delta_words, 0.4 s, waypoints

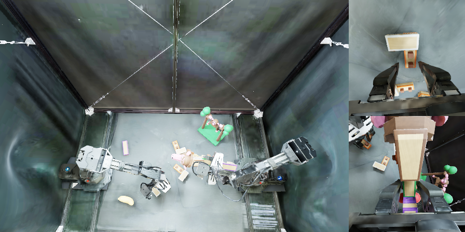R 163 990 247, -44 71 55, 24 -50 83, 31. L -57 1213 177, 3 100 -1, -69 2 73, 51. Camera 1241, 1 89 45, 100 -2 0

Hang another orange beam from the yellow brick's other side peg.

R right 0 tipaway 0 close 31 L left 6 down 11 tipleft 2 open 1
